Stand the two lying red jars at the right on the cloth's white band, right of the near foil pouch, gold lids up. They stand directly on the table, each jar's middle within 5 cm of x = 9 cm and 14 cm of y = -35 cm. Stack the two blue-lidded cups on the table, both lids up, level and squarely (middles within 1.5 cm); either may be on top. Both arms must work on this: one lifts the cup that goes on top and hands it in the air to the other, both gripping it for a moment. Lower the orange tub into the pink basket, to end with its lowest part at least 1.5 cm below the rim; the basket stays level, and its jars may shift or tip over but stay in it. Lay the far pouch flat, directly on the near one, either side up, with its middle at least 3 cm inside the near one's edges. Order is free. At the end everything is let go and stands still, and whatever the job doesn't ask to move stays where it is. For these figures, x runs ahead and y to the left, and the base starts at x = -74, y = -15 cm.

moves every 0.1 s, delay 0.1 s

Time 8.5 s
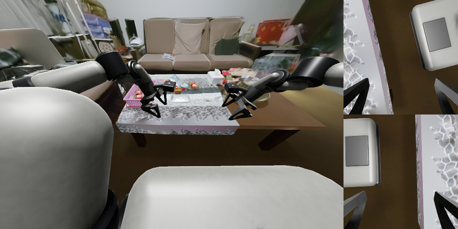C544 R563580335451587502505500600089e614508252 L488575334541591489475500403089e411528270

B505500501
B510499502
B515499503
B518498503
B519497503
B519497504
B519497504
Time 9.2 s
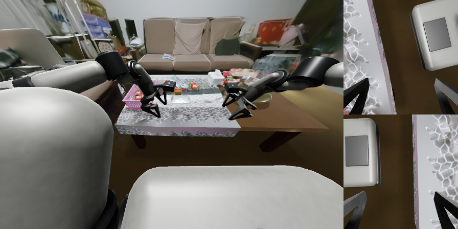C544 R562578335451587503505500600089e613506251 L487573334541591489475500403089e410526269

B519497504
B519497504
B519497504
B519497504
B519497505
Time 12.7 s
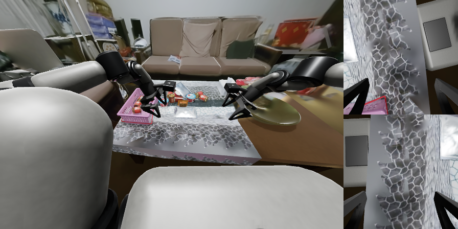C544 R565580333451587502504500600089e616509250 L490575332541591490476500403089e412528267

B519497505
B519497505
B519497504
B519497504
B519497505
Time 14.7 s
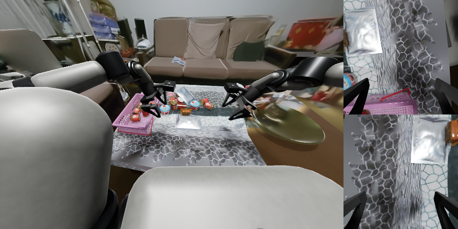C544 R563581334451587503505500600089e614510250 L488576334541591489475500403089e410529270

B519496504
B518496504
B518496505
B518497505
B519497504
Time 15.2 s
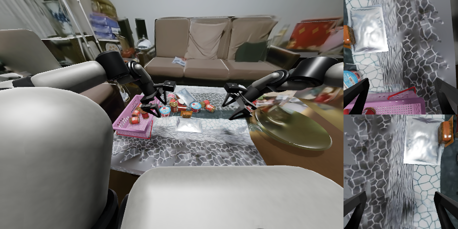C545 R564580334451587502504500600089e615508251 L489574333541591490476500403089e412528268

B519497504
B519497504
B519497505
B519497505
B519497505
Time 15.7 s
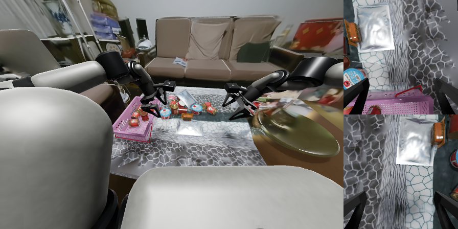C545 R563583335451587502505500600089e614511251 L488577334541591490475500403089e411530269

B519497504
B519497504
B519497504
B519498505
B519498505
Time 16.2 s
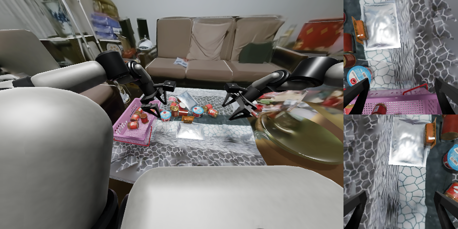C545 R565585335451587503506500600089e616513252 L490580335541591489474500403089e413533272

B519498505
B519498505
B519498504
B519498504
B519498504
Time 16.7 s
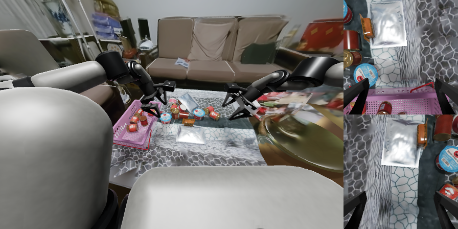C545 R565581334451587502504500600089e617509251 L490575333541591490476500403089e413528267

B519498504
B519498505
B519498505
B519499505
B519499504
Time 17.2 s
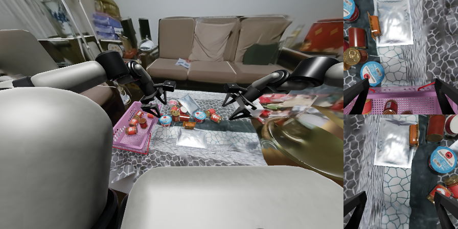C544 R565581335451587502504500600089e616509252 L490575333541591490476500403089e413528268

B519499504
B519499504
B519499505
B519499505
B519499505
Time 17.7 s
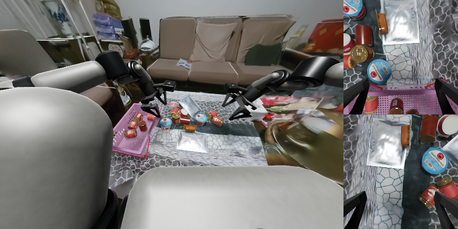C544 R563581334451587503505500600089e614509251 L488576333541591489475500403089e411529269

B519499505
B519499504
B519499504
B519499504
B519498504
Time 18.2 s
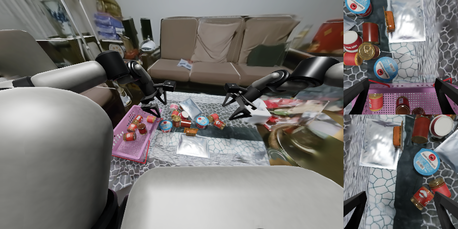C544 R562581336451587503505500600089e613509252 L487576335541591489475500403089e409529271

B519498505
B519499505
B514499504
B509500502
hold
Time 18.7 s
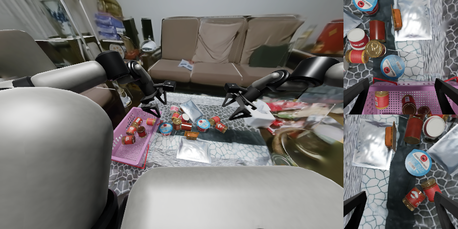C545 R563581334451587503505500600089e614509250 L488575333541591489475500403089e411528268

hold
hold
hold
R498505512497504505479 L508506498500499500471
R496510523494508509479 L515512496500497500471
R491520538491513515490 L525519493500497500485
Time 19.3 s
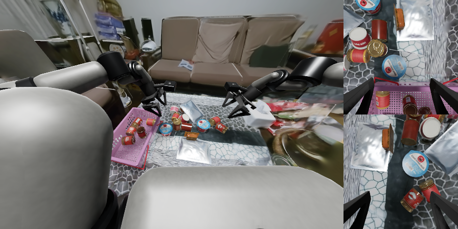C545 R563581337447585503509502600072e614512253 L489577333541591490478500403067e411530270

R485524547488516519500 L531523492500496500500e509511516
R485528554486518520500 L535526491500496499500e513512519
R483529555487519521500 L535522495502496500500
R481529555487519522500 L534522498503494500500
R481530555486519522500 L536525493500495499500
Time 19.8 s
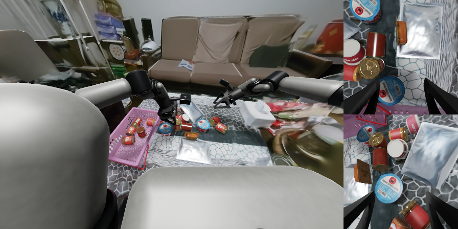C545 R560591360425566507532526591067e613529273 L503589330541591493485499401059e416537277

R482528553486518522500 L533524493500496499500e519519520
R480526550487516521500 L530523494500496499500e519516518
R476528536491511516500 L521519497
R473530524494506510500 L516516500
R477524511497502505500 L509516499
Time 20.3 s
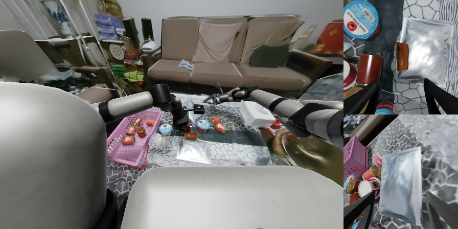C545 R555605387412541524545557569067e597550293 L518600327543590497493500400059e425548287

R483518504 L506513499
R492509502 L502507501
R500503502 L500503500e501496501
Le500494501
hold
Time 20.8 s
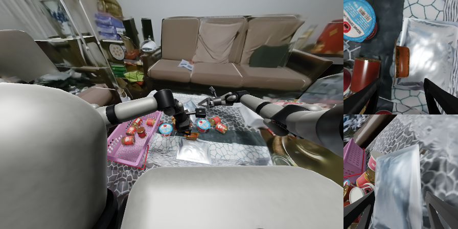C545 R548613389410538523543561566067e590555297 L521606326543590497494499400059e427551288

hold
hold
hold
hold
R489506504 L505513500
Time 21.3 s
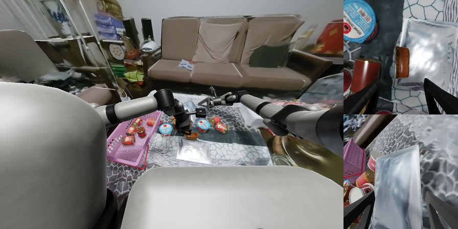C545 R548612390410538523543561567067e589556297 L521605326543590497493500400059e427551288

R478512507 L511526500501499500500
R469513506 L515530498
R469511507 L516527496
R477508507 L513522499
R482507505 L511518499
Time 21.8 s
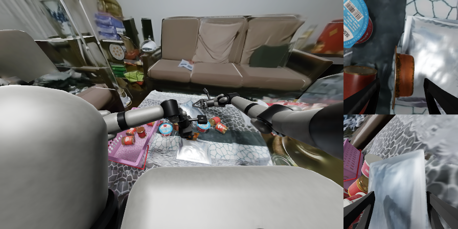C545 R537618392410537523542561567067e582558301 L525617327542591498495501400059e431557289

R490503503 L508509499
R497501502 L504503499
hold
hold
hold
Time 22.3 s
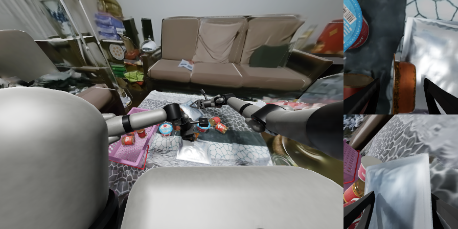C545 R534619393410537523542561567067e579559302 L527621326542591498494500400059e433559290

hold
hold
hold
hold
R500499500500500500460 L501499500500500500460
R500499500500500500460 L500499500500500500460
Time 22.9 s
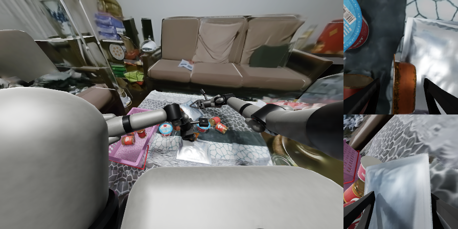C545 R534619393410537523542561567060e579559302 L527621326542591498494501400052e433560290

R500501499499500500460 L500500500500500501460
R500505497499499500464 L499500500499500501472
R501506497499500499469 L500500499499500500472
R501507497499500498469 L499500499500500500472
R501508497499500498470
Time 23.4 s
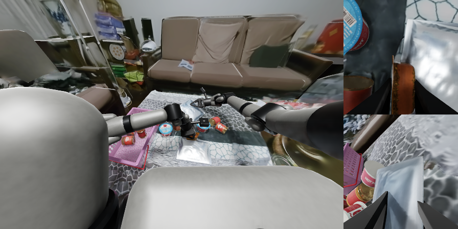C545 R533616395409535523541561568031e579558303 L528621326543590498494501400028e434560290

R502508496498500498471
R503509496498500498471
R502508497499500498471
R505498493 L500485500
R507489488 L500470500
R508483485498500499473 L500449501
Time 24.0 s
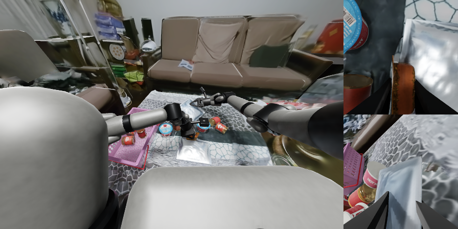C545 R532614393409535523541560568025e581558301 L528618326542591498494500400028e433558290

R511483485498501499480 L499440502
R509478488498501498486 L484443498500502500490
R507473492499501498490 L470450493500503500490
R504457496498502501492 L451471491500503501490
R502441499496503503493 L442488488500504501490e457449450
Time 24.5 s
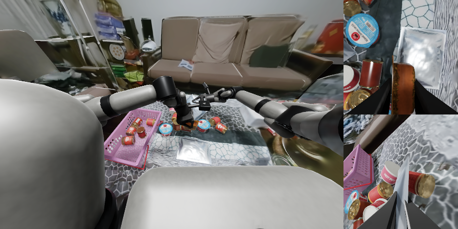C545 R534603388410537523543562566007e594554294 L520592325543590497491501400028e426543287

R502442479492508506494 L435499486499503502490e462444440
R504450458489512509494 L434498488501502502490
R511484439484512510494 L435498487500503502490
R518511435483513508494 L435500486499503501490
R516519433483514508494 L435502485499503501490
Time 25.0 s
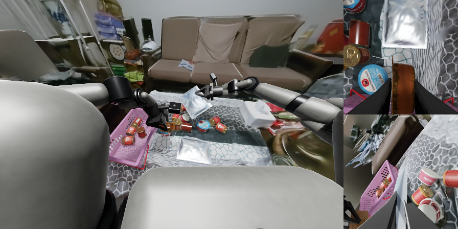C545 R534581370410529532541578547007e609544279 L490590318543590494483502401028e411519259

R512512433484513509494 L435501485499503502490
R513508435485513509494 L434502486499502502490
R514508436485513508494 L435503485499502502490
R510512437486512509494 L445519487499502502490
R508516441487512510494 L456536489498502501490e498509501
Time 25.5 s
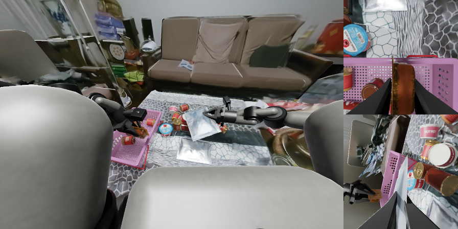C545 R538589336414526545535593514007e619527256 L459591311541591492476502403028e414504240

R502533464491509507494 L480549492e491522514
R496548486496504503494 L497548503
R492546498499501503494 L507537508503502499490
R490537499 L503537500
R493525501 L500527500
